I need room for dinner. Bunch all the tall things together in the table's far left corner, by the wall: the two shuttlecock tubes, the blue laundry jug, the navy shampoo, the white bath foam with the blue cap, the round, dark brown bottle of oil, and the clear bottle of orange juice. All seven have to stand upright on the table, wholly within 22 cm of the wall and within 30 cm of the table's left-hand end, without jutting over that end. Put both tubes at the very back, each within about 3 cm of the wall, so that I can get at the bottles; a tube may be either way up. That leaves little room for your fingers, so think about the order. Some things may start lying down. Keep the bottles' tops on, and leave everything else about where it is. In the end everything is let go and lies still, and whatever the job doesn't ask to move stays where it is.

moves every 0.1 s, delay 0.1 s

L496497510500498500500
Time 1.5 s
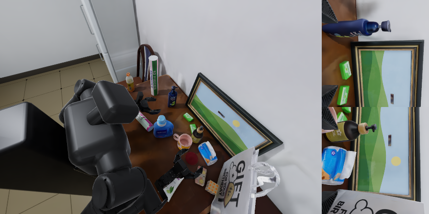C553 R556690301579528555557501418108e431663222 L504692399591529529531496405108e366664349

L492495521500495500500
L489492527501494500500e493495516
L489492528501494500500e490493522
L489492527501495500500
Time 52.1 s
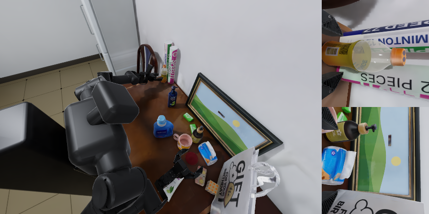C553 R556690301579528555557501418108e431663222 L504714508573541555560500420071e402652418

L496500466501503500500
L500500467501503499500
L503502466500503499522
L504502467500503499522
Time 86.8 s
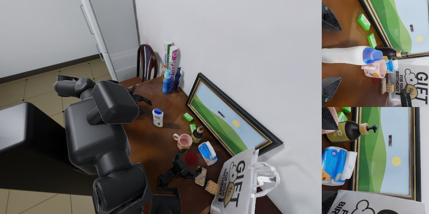C553 R556691301579528554556501417108e501634194 L483698389581542459455501411088e356637391

R501497500 L499500497
hold
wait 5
L510505496500501500500
L519510492
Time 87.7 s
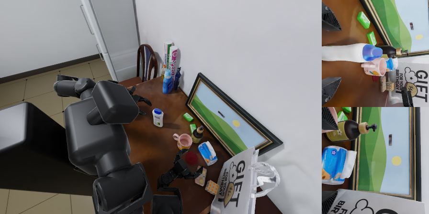C553 R556690301579529554556501417108e503632193 L483698387581541458454500411088e356637391

L524512491500502500500
L524512489
L524511489
L523511489
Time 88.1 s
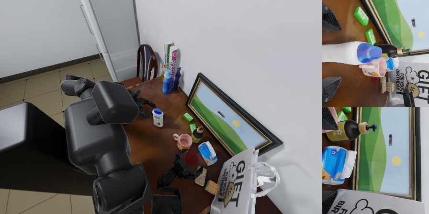C553 R556690301579529554556501417108e503632193 L492703383580541457453500412088e362642397

L521510491
L519509492
L515507494500501500482
L512506495500501500482
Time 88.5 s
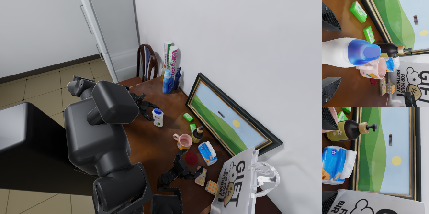C553 R556690301579529554556501417108e503632193 L499706379580541457452500412088e368647400

L506504499501500500460
L502501501501499500460
L500500501500499500460
L500500500500500500460
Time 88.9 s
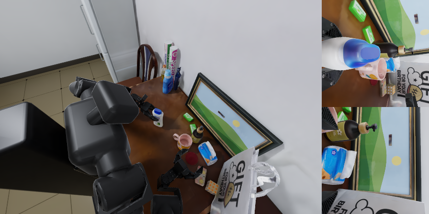C553 R556690301579529554556501417108e503632193 L501708378580541456452501412050e370650400

L500501500500500501460
L500500500500500501460
L500500500500500500460
L500494501
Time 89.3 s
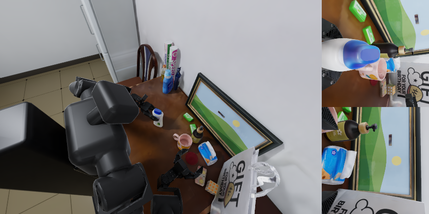C553 R556690301579529554556501417108e503632193 L501708378580542457452500412048e370649401

L500488501
L501475500
L502464499
L502474499
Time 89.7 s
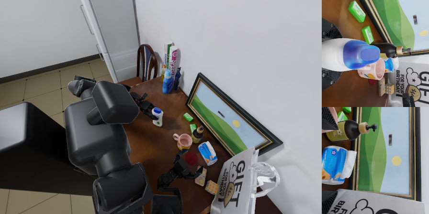C553 R556690301579529554556501417108e503632193 L501705378579543457452499412048e369647401

L502489500
L501498500
L502497500
L502497500
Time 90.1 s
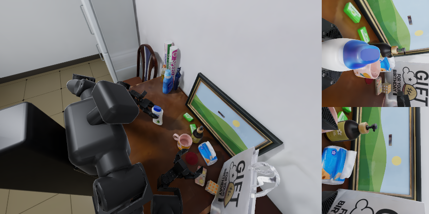C553 R556690301579529554556501417108e503632193 L501699378580542457452500412048e368645402

L502496501
L502497500
L501497500
hold
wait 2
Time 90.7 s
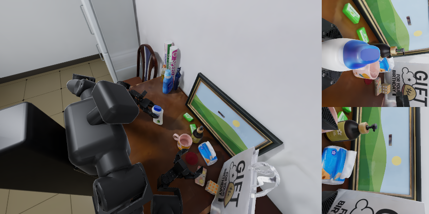C553 R556690301579529554556501417108e503632193 L501698378580542457452500412048e368645402

hold
L501501510500498500490
L501502521500495500490
L501501530501492500490
L501500532500492500490
L500500533500492500490
